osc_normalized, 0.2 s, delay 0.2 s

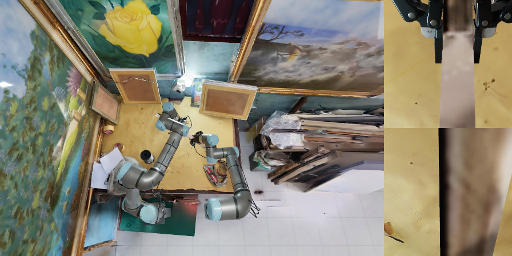R 538 -31 229, 35 45 -82, -78 62 0, 31. L 596 44 252, -22 -26 -94, -79 61 1, 71. Camera -1 -1 1759, 38 -2 -93, -5 -100 0

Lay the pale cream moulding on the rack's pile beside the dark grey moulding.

[-0.053, -0.177, 0.066, -0.001, 0.004, -0.320, 1.00, -0.011, 0.196, 0.240, 0.000, 0.000, 0.000, -0.61]
